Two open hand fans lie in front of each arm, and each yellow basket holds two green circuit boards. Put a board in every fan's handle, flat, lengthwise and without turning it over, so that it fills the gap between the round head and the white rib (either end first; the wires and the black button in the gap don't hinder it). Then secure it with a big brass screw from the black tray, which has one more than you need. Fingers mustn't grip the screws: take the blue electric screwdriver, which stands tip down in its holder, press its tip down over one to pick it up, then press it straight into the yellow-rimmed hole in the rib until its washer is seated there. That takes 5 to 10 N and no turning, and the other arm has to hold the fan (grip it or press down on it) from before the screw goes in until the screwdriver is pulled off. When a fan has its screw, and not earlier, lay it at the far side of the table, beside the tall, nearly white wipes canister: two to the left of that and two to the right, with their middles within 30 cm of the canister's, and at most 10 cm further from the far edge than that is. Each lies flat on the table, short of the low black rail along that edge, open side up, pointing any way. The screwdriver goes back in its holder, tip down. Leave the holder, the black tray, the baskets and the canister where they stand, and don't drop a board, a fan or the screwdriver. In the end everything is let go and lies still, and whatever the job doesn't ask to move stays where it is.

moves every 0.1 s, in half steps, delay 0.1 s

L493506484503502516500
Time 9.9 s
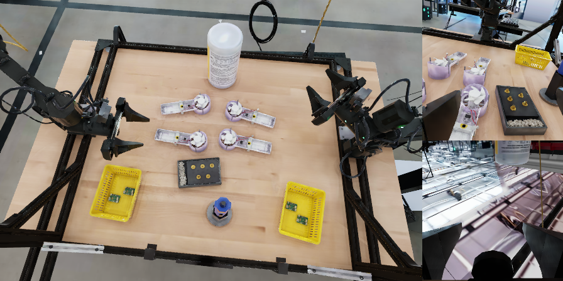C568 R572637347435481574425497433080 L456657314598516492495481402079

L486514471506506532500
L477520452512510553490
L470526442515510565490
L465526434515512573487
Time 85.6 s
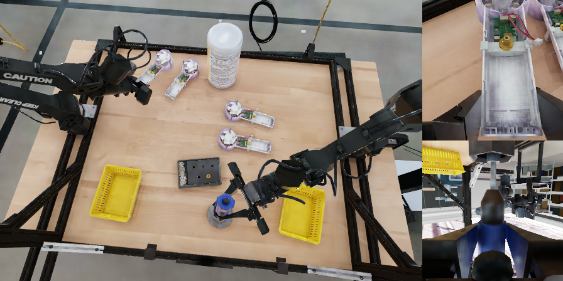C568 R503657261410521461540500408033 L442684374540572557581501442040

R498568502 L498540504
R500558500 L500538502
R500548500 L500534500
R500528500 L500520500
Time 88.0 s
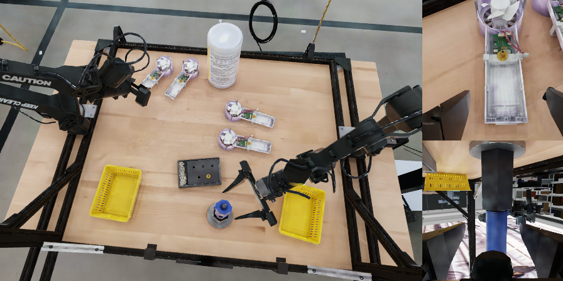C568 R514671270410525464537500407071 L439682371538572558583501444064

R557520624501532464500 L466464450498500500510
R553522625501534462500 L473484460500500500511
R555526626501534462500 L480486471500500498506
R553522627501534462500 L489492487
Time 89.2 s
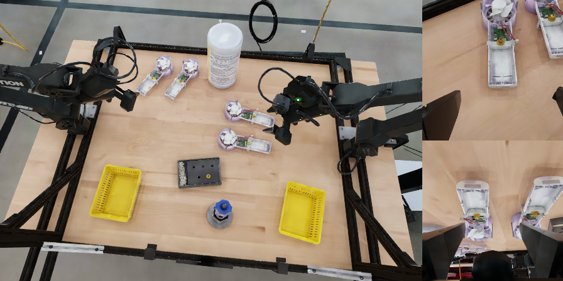C568 R546681337442580515472499404071 L433674362539572558583501444079

R514522531501508492500
R507514516
R502504506
hold
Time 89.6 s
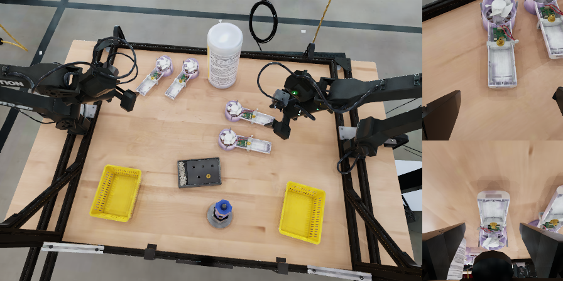C568 R548684342447583518468500405071 L433674362539572558583501444079

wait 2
R494514502
R488528503
R488532503
R490526503
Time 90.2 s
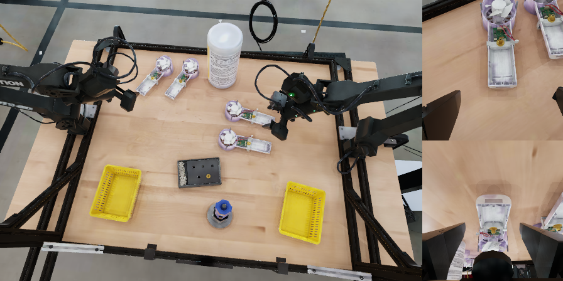C568 R547688342447583518468500405071 L433674362539572558583501444079

R492524503
R494524502
R494514502
R500506502
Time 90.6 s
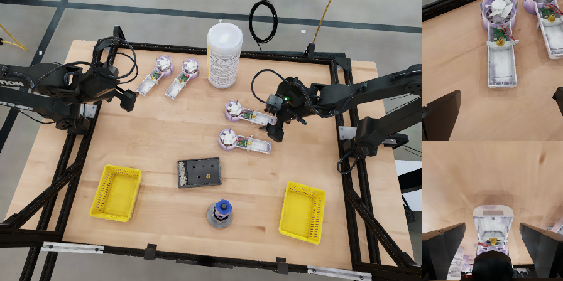C568 R545692342447583518468500405071 L433674362539572558583501444079

R500500502500500498460
R500500500498500498460
R500500500500500500469
R500500500500500500488
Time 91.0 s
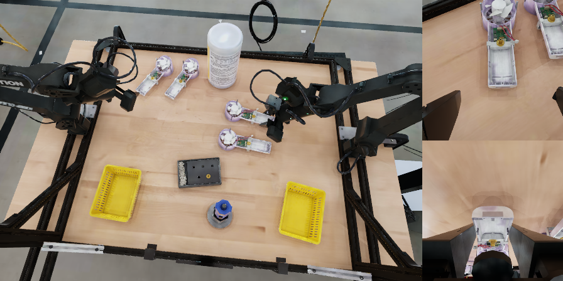C568 R545693343447583518468500405040 L433674362539572558583501444079

R502500500500500500488
R500500500500500500488
hold
hold
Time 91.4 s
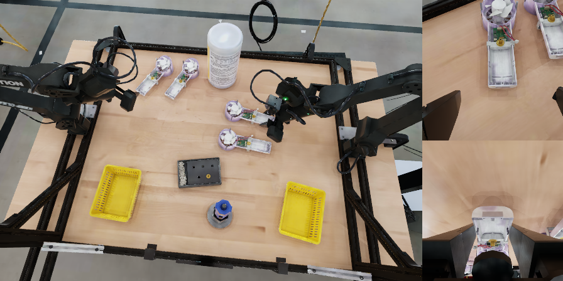C568 R545693342447583518468500405040 L433674362539572558583501444079

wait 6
R513476507500510500490
R523450514500520500490
R546460531498546500490
R566482547498568500490
R552498560498578500490
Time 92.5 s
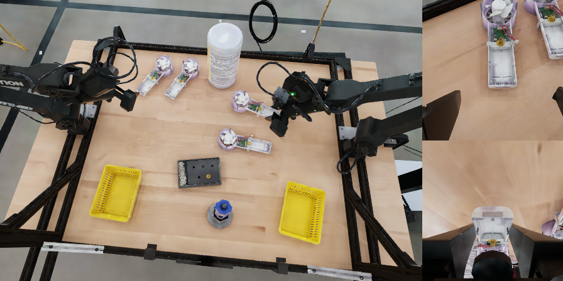C568 R551686347452583529449501414040 L433674362539572558583501444079

R527502568500578500490
R497502568500568502490
R480502564500560502490
R477510550500544500490
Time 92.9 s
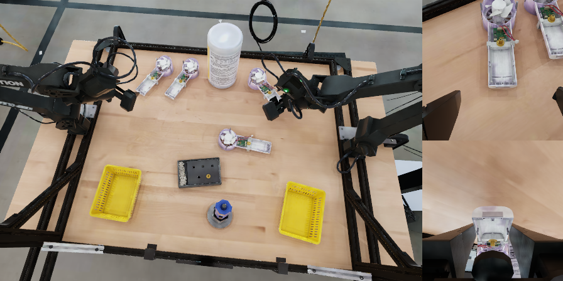C568 R555686360473583549414501450040 L433674362539572558583501444079

R482522535500532500490
R489530519500518500490
R497534508500508500490
R500520502
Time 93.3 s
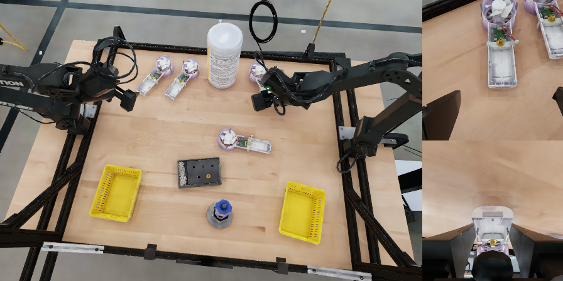C568 R553691366484583553405502468040 L433674362539572558583501444079

R502508502
R500502500498500500524
R500502500500500500524
R500502500500500500518
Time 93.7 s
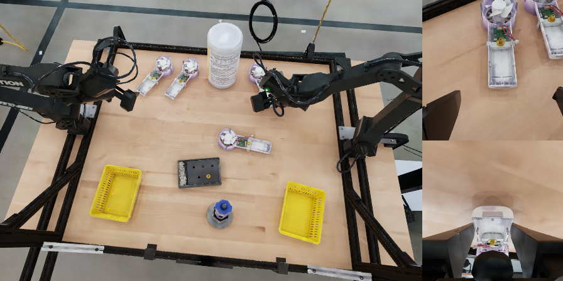C568 R552693366484583553405502468053 L433674362539572558583501444079

hold
hold
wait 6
R505468492
R507434481
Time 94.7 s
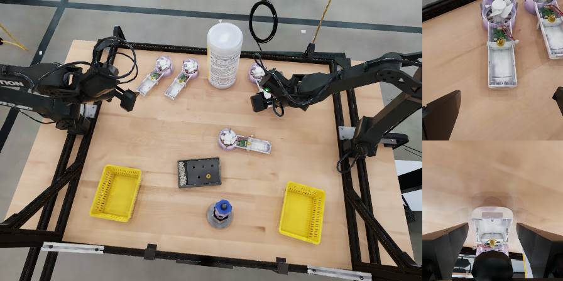C568 R552692366484583554405502468063 L433674362539572558583501444079

R496434440500472500500
R483456401500444500500
R475480379500426500500
R473494374502422500500
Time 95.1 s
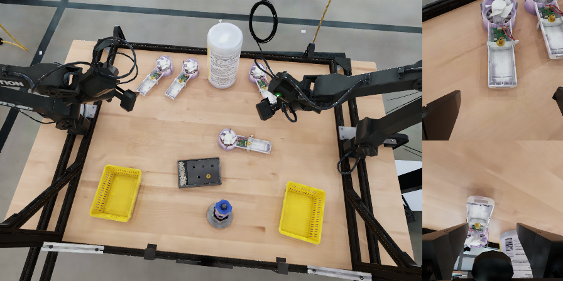C568 R551681352471583548416502446063 L433674362539572558583501444079

R473500376502422500500
R473500378502422500500
R479502397500434500505
R484502413500446500505
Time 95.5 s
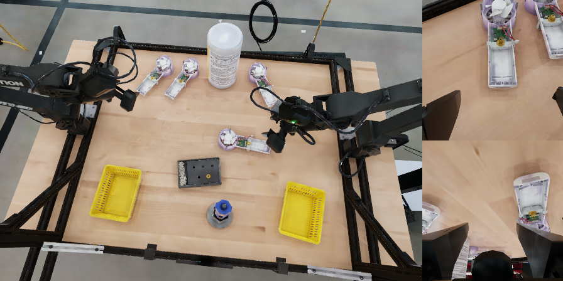C568 R545681328451583526455501411064 L433674362539572558583501444079

R488510441500464500500
R493524460500476500500
R497518484500490500500
R498506494
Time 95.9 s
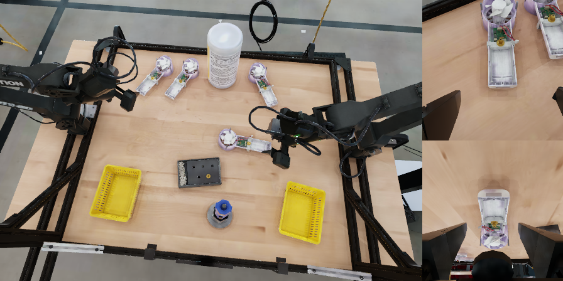C568 R543684317446583513477501403067 L433674362539572558583501444079

hold
hold
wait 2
R492512503
R486528505500496502500
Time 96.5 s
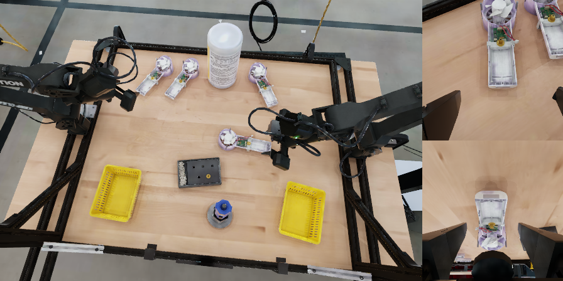C568 R542684317446583513478501402067 L433674362539572558583501444079

R486532507
R488528505502496500500
R492526503
R494528502
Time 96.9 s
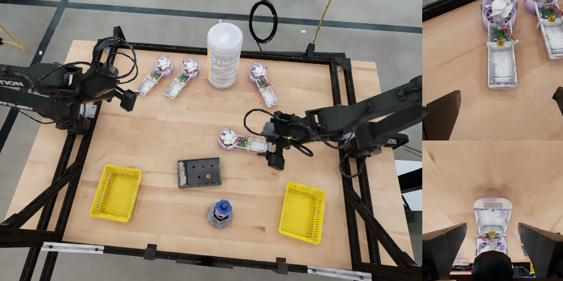C568 R540690318445583512480501402067 L433674362539572558583501444079

R498518500
R500506500
R502502500500500500460
R502502500500500500460
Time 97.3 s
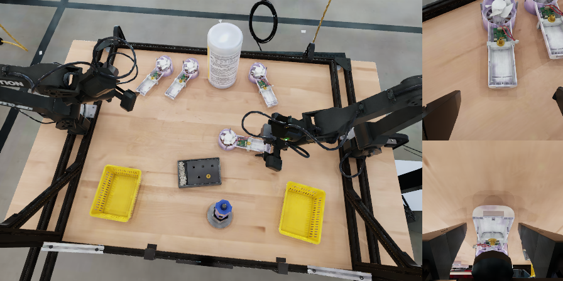C568 R539693318445583512480501402061 L433674362539572558583501444079

R502502500500500498473
R500500500500498500488
R500500502500500500488
R500500500500500500488
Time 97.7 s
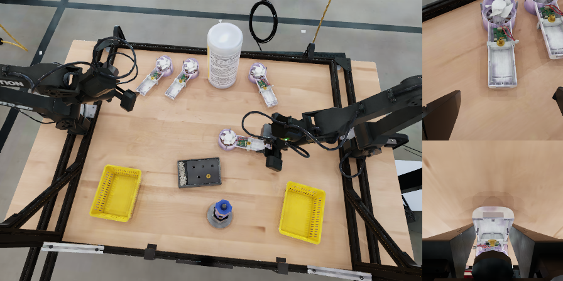C568 R539693318445583512480501402041 L433674362539572558583501444079

hold
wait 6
R502472502
R504442500
R518432521500512500490
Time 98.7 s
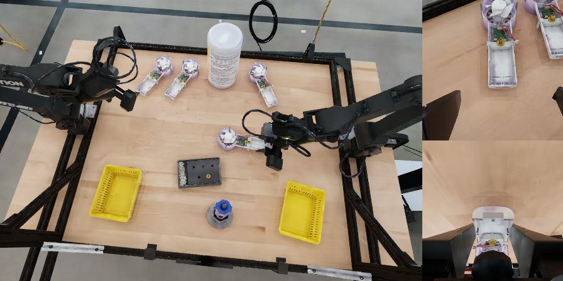C568 R539689318445583512480501402041 L433674362539572558583501444079

R535440542500526500490
R559466574500546502490
R579490593498558500490
R588502604500564500490
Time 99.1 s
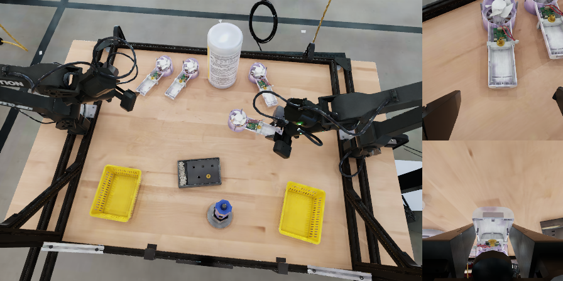C568 R548679328449583524460501408041 L433674362539572558583501444079

R590502604500566500490
R587502600500564500490
R585500598500562500490
R570500581500550500490
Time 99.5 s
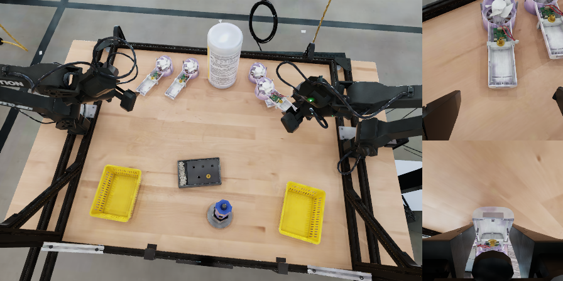C568 R566680349465583543424501435041 L433674362539572558583501444079

R557502566500540500490
R541508547500528500490
R530514534500522500490
R522526523500514500490
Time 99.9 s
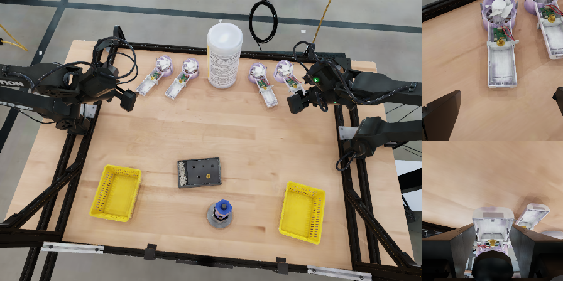C568 R576680361477583551410502457041 L433674362539572558583501444079

R515534517500510500490
R509540509
R502542504
R500538502
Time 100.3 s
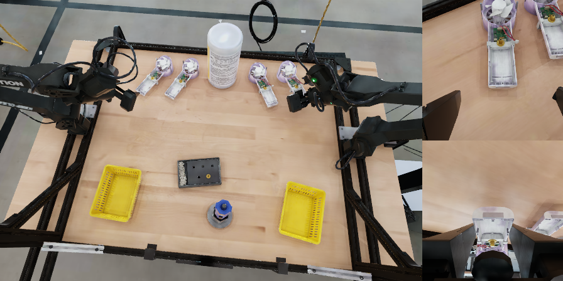C568 R579687364480583553407502463041 L433674362539572558583501444079

R500534500
R500520500
R500506500
R500500500500502500524
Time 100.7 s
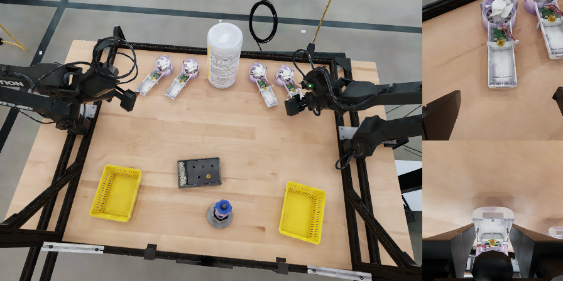C568 R579693364480583553407501463041 L433674362539572558583501444079

R500500500500502500524
R500498500500500500518
hold
hold
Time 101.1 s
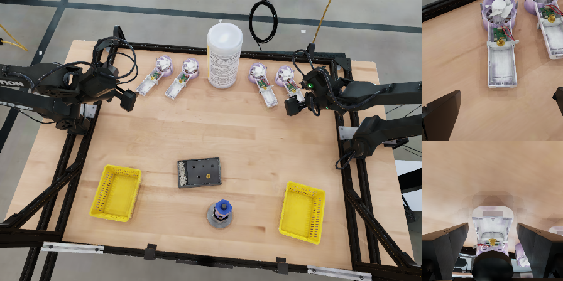C568 R579693364481583553407502463063 L433674362539572558583501444079

hold
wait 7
R503480492
R507456483
R514440465500500500507
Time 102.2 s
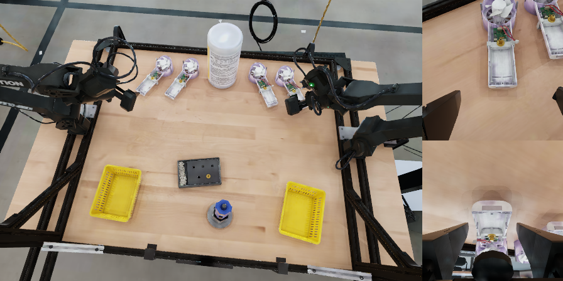C568 R579690363480583553407501463063 L433674362539572558583501444079

R521436450500500498507
R521442450500500500511
R521454454498500500507
R516466465500500500508
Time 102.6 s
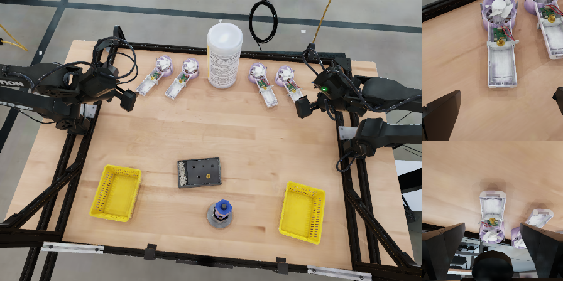C568 R583678354481583553407502463074 L433674362539572558583501444079

R510474473
R505490486
R502496496
hold
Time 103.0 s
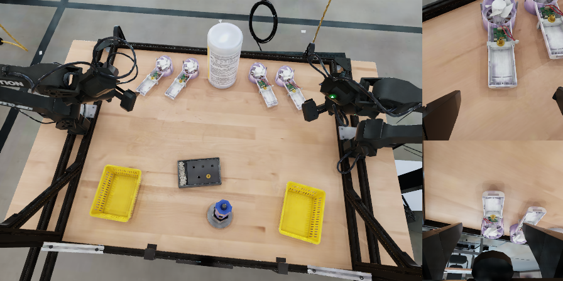C568 R584673350481583553407502463079 L433674362539572558583501444079

hold
hold
hold
hold
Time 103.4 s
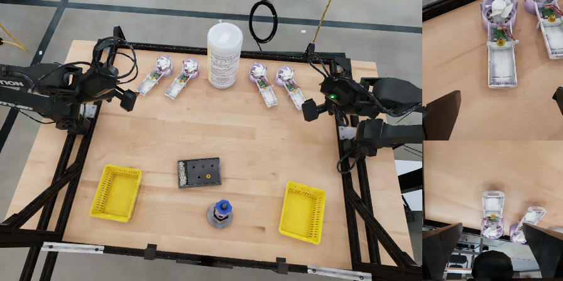C568 R584673350481583553407502463079 L433674362539572558583501444079

hold
hold
hold
hold
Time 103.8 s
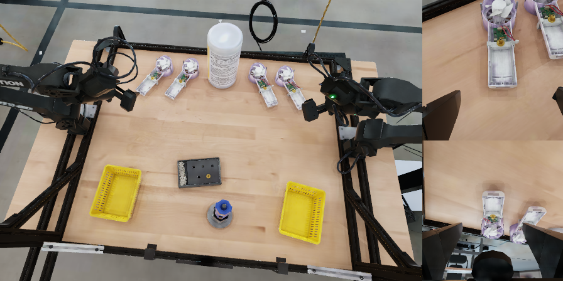C568 R584673350481583553407502463079 L433674362539572558583501444079

hold
hold
hold
hold
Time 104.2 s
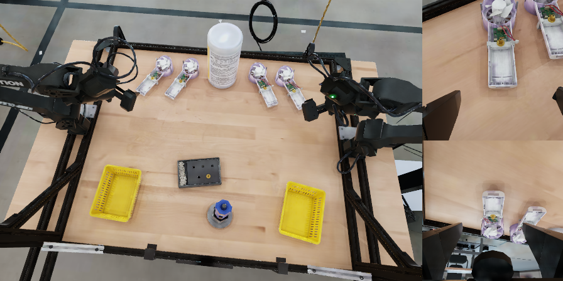C568 R584673350481583553407502463079 L433674362539572558583501444079

done
